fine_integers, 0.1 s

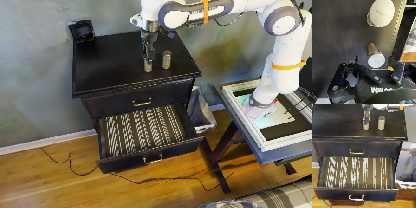R 636 -230 72, 9 1 -100, -2 100 1, 88. Camera 785 508 658, -16 -59 -79, -97 24 2
63612,-22969,7238,-261,30504,150,8800

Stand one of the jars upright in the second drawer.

63303,-22795,6856,-188,30523,103,8809
